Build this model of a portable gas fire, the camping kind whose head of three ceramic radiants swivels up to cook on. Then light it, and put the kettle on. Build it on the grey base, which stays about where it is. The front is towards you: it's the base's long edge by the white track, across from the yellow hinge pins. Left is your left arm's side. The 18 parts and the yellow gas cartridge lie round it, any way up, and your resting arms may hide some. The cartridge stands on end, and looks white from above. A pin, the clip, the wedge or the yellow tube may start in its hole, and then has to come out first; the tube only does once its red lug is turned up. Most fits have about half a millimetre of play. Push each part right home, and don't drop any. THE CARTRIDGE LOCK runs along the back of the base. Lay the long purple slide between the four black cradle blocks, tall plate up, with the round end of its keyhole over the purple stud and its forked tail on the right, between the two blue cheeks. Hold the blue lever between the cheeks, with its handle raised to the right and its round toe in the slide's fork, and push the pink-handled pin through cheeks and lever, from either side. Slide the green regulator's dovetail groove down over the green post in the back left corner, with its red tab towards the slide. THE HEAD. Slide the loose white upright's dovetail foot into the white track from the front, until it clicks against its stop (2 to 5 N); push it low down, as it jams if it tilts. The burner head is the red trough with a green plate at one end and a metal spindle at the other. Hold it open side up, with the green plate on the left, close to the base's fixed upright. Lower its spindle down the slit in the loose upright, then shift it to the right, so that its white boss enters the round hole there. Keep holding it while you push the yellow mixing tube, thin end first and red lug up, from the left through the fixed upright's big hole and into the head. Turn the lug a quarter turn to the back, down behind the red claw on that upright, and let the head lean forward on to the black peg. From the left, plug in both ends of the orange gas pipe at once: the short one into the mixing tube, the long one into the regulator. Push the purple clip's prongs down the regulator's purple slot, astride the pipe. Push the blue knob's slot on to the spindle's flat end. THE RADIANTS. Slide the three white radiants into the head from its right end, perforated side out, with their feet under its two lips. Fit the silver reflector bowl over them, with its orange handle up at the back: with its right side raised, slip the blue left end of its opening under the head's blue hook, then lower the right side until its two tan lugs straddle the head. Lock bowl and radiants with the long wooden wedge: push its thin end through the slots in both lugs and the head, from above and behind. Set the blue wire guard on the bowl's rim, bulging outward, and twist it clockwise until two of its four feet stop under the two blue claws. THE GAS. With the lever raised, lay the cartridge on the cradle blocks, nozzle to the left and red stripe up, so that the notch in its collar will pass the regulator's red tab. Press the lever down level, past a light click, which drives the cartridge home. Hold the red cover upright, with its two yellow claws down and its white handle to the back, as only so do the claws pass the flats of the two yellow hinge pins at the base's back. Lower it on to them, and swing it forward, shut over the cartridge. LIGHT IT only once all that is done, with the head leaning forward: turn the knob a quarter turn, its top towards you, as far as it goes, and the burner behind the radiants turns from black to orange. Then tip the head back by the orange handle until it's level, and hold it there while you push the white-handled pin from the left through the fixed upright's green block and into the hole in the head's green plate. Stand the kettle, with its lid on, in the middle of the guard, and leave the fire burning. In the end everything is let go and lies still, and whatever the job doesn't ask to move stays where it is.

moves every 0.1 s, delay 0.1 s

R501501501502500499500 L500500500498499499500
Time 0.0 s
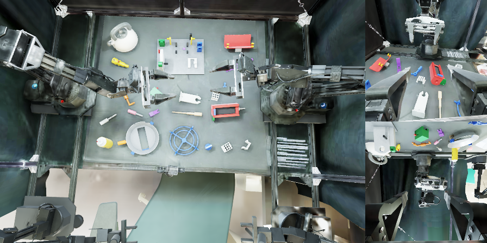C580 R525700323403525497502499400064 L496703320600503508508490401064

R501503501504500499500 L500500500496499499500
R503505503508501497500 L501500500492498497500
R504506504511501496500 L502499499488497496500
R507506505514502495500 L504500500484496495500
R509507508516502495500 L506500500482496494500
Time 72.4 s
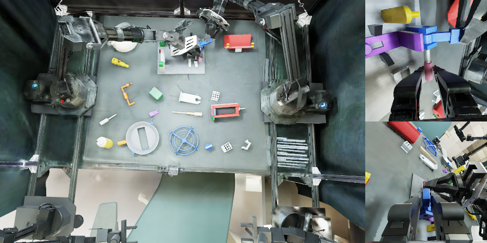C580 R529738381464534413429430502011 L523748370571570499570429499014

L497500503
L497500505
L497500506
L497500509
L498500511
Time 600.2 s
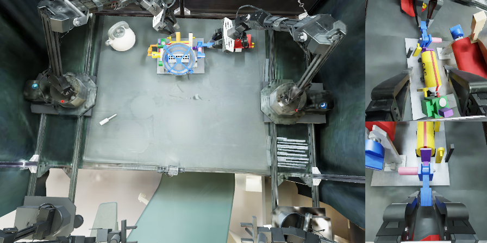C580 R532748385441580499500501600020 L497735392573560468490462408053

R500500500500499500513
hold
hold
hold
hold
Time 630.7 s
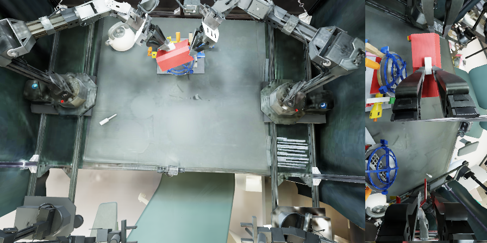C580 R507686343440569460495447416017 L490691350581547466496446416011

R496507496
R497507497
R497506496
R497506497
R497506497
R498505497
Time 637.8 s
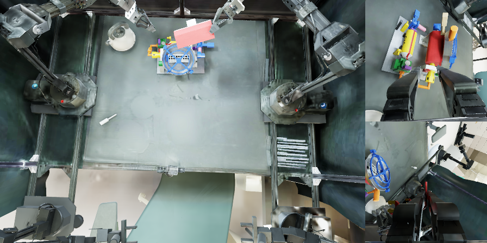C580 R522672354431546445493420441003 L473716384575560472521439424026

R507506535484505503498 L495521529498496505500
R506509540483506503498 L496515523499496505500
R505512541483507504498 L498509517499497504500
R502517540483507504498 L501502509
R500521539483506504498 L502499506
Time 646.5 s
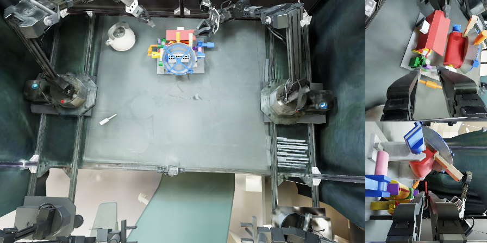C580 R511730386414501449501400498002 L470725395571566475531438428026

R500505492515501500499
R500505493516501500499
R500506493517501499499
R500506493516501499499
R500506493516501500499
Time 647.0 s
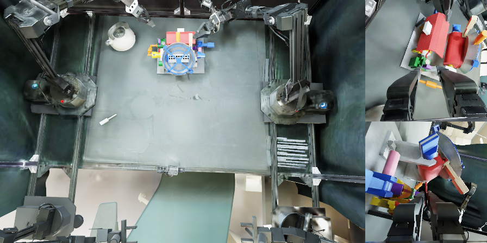C580 R511732384414510450502403477002 L470725395571566475531438428026

R500507494516501499499
R500506494516501499499
R500507494515501499499
R500506495515501500499
R500507495515502500499
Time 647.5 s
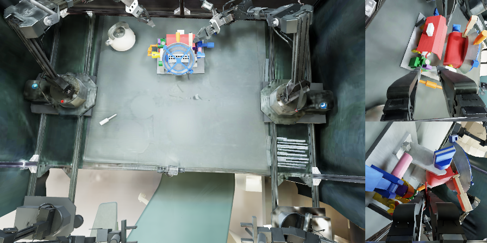C580 R511734381414523454502412452002 L470725395571566475531438428026

R500507495515502500499
R500507496515502500499
R500507496515502499499
R500507497515502499499
R500507497514502500499
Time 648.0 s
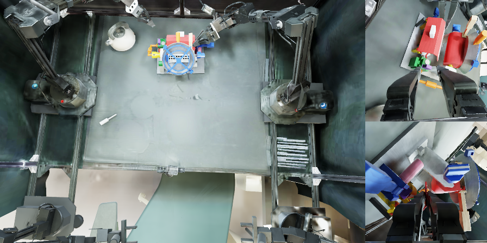C580 R511738378414534462502427431002 L470725395571566475531438428026

R500507498514502500499
R500506498513502500499
R500505499512502500499
R500504499508502500499
R501502500505502500499
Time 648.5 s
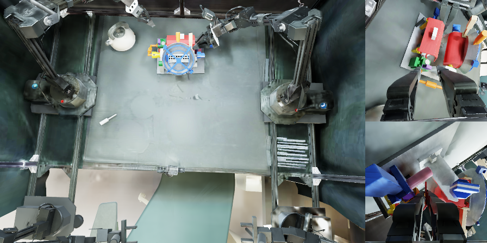C580 R511741377414541470502444417002 L470725395571566475531438428026

hold
hold
hold
R500498501
hold
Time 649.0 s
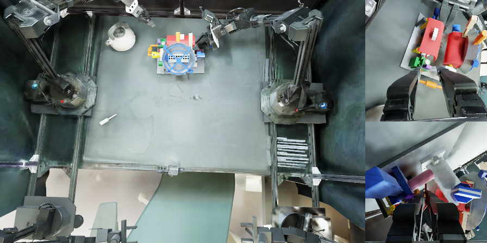C580 R511742377414542472502447415002 L470725395571566475531438428026

hold
R500498501
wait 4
R500499500500500500514
R500499500500500500513
R500500500500500500509
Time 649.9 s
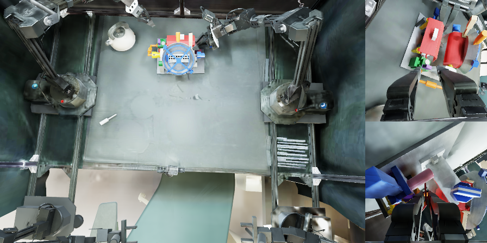C580 R511741377413542473500447415009 L470725395571566475531438428026

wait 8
R501501500
R501501500
R503500500
R504499501
R506500501
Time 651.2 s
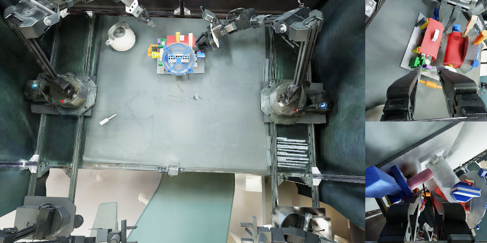C580 R512741377414542473501447415014 L470725395571566475531438428026

R506499501
R507499502
R507499501
R508499502
R507499501
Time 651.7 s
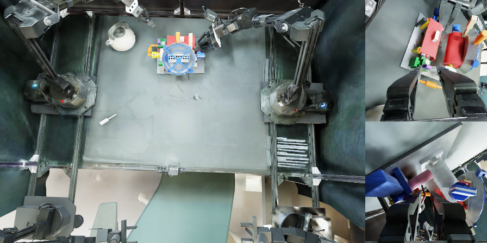C580 R513741377414542472501446416014 L470725395571566475531438428026

R508498502
R509497502
R509496502
R509495503
R509495503
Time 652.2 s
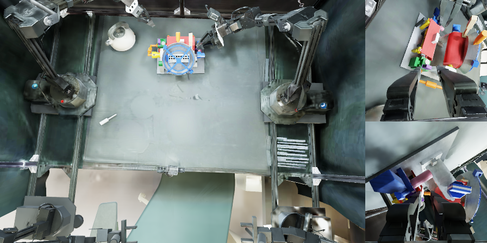C580 R517740378414542473501446416014 L470725395571566475531438428026

R509496503
R507497502
R507497502
R506497502
R505498502
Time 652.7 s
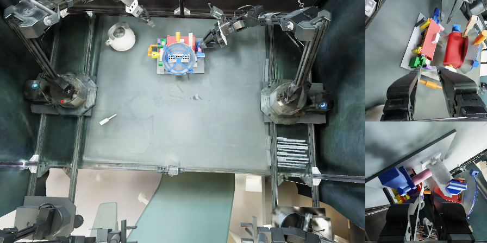C580 R519739379414542473501447415014 L470725395571566475531438428026

R503498501
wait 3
L499501499501501500500
L498501498501503501500
L494500492502507502474
L491500488504510503474
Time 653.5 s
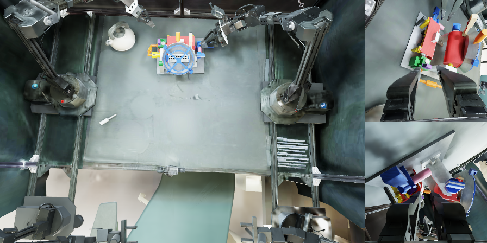C580 R520738379414542473501447415014 L470725395570566473530439427020

L485500479505513504487
L482499471505516505500
L480504463505516506500
L480509460504515506500
L485508468503511504500
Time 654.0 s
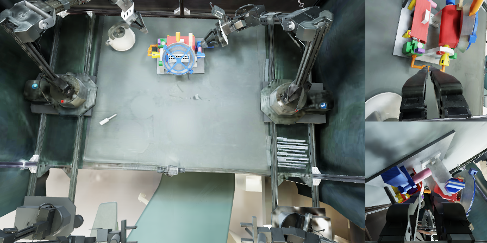C580 R520738379413542473501447415014 L463726385559573465518446418000

L488512470502510504500
L491515472502510504500
L492516473502510504500
L495512479501507503500
L496511484501505503500
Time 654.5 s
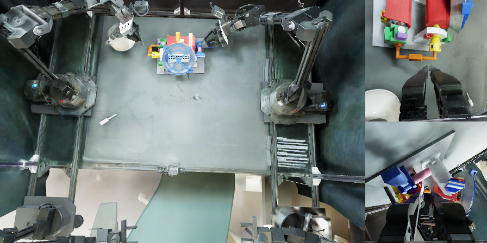C580 R520738379413542473501447415014 L459730373550577460508450414000

L497512487501505502500
L498511488501505502500
L498511488501504502500
L498510489500504502500
L498509491500503502500
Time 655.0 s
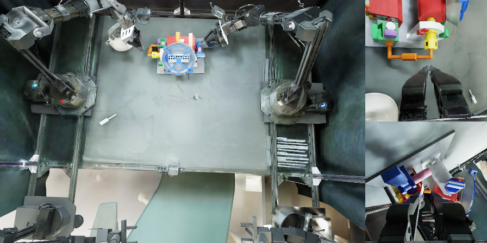C580 R520738379413542473501447415014 L459733369546579459504452412000

L498510491500503502500
L499512491500503502500
L499511493499503502500
L498509494499502502500
L497508496
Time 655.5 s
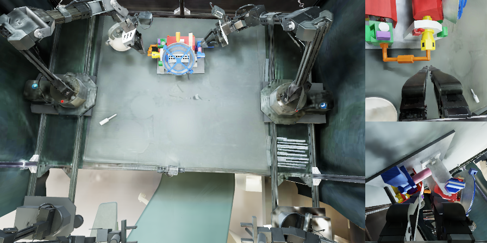C580 R521738379413542473501447415014 L460735367544580459500454411000

L497507496
L497507496
L497507496
L498505497
L499503498
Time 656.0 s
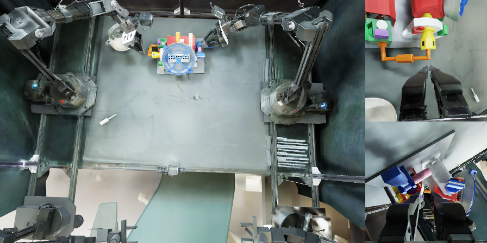C580 R521738379413542473501447415014 L459736366543580458500453412000

L499502499
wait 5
L501499500
L502499500
L504499500
L506499501
L509498501
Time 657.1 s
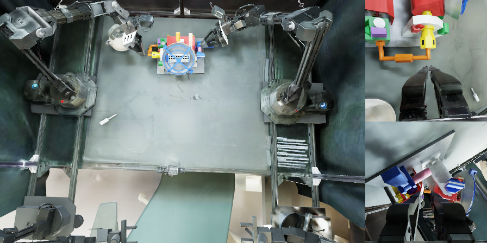C580 R521738379413542473501447415014 L459737366542580457500453412000

L511497503500499500500
L509497503
L509496504
L509496504
L509496504
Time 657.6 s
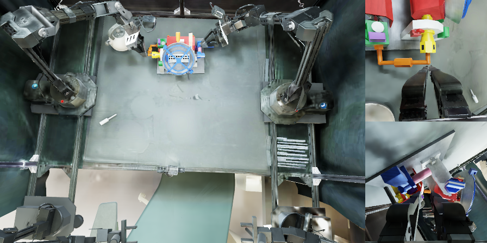C580 R521738379413542473501447415014 L461738365541580456501452412000

L507496504
L506496504
L505496504
L505495503
L504496503
L504496503
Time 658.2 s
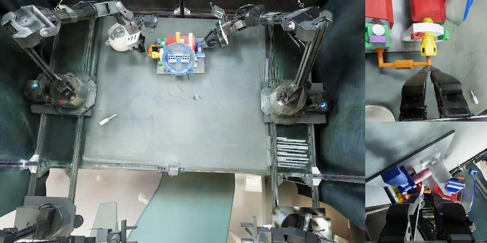C580 R521738379413542473501447415014 L462738365541580456501452412000

L504497503
L503497502
L502498501
L502499501
L502499501
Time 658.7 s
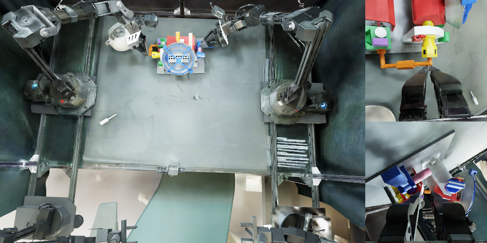C580 R521738379413542473501447415014 L463737366542580457501452412000

hold
hold
L500500500
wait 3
L497500500
L495500499
L490498499504500501500
L486496497507500502500
L485493495512500503540
L485494491515501505540
L490494490517501505538
L494495492518501506518
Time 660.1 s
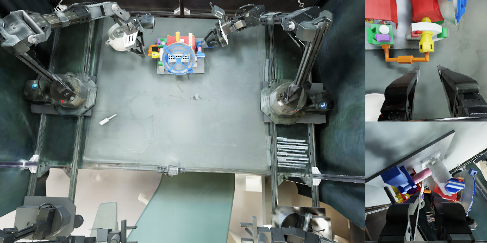C580 R521738379413542473501447415014 L460734366540587470502467406036

L499495493519501506506
L501496495519501506500
L503497497519502506500
L505498498520501506500
L506498500519501506500
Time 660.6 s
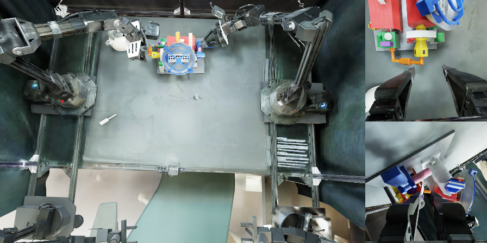C580 R521738379413542473501447415014 L463730363534594495504494400048

L506498501518502505500
L505497504515502504500
L505496506514501503500
L505497506515501503500
L504499505514501504500
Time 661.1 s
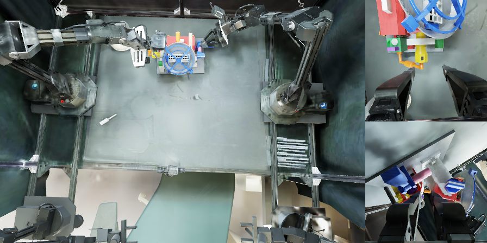C580 R521738379413542473501447415014 L466729362529595514503514401048

L504500504514501504500
L503500506515501504500
L501501506512501504500
L500501505509501503500
L499501505506500502500
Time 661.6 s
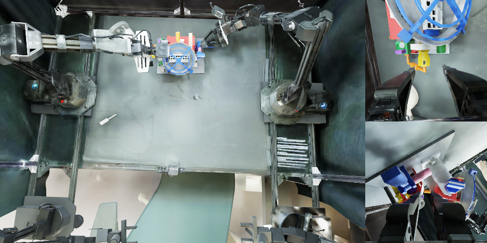C580 R521738379413542473501447415014 L469728362526591532501533406048

L498501505504500502500
L497501504
L497501504
L498501504
L498502503
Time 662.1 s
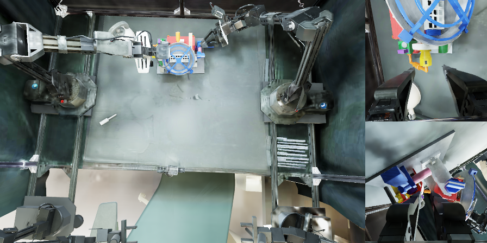C580 R521738379413542473501447415014 L469728363525590535501536407048

L498502502
L499501501
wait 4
L500502501
L500504502
L501508504499501500500
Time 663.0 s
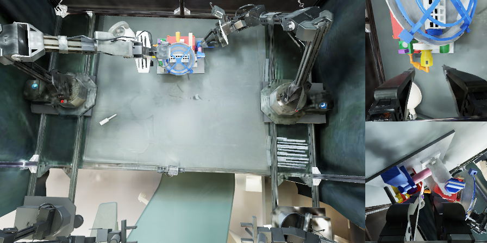C580 R521738379413542473501447415014 L469729363525590536500537407048

L500513506
L500515507
L499515507
L498513506
L497511505499501502500
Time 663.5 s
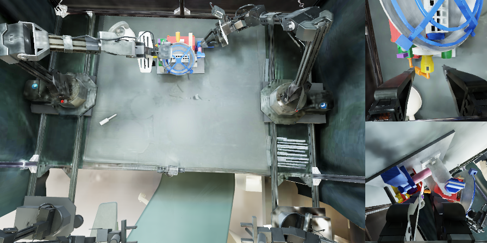C580 R521738379413542473501447415014 L471733365526590535500536407048

L497511505499501502494
L498511505499500501494
L498510504
L498508503
L496507502
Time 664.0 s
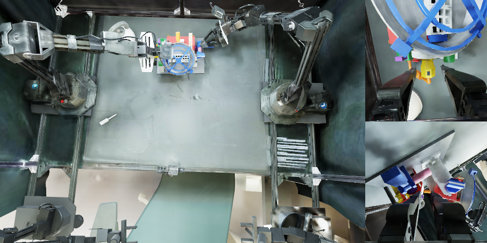C580 R521738379413542473501447415014 L472736367525590534499536407043

L496505502
L496504502
L496503502
L495504502
L496503501
L497502501
L498501501
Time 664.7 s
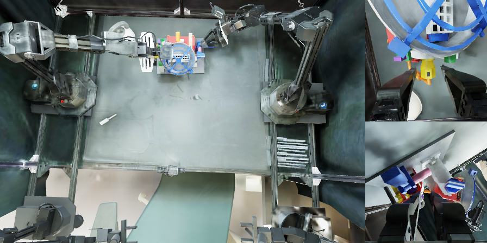C580 R521738379413542473501447415014 L471737367525591534499536407043

hold
hold
hold
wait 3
L500500499500500500460
L500500499500500500460
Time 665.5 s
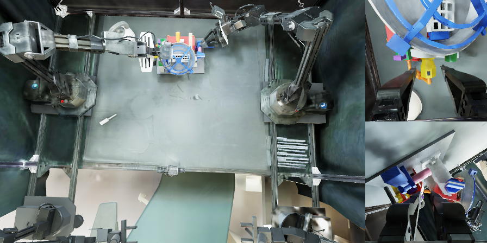C580 R521738379413542473501447415014 L471738367524591534499536407035

L500500499500500500472
L500500499500500500476
L500500499500500500476
L500500499500500500476
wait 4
L500500500499500500490
L500500500497500500490
L500500499492500500490
L500500499489500500490
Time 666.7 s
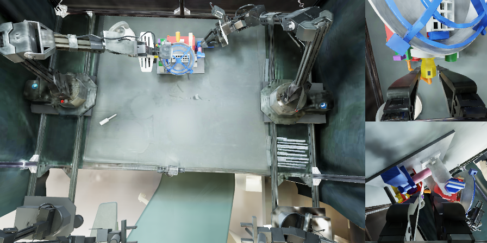C580 R521738379413542473501447415014 L471738367525591532499534406026

L501500499485499499490
L501500498483499499490
L501500498482498499490
L501500498482498500490
L502499498483498500490
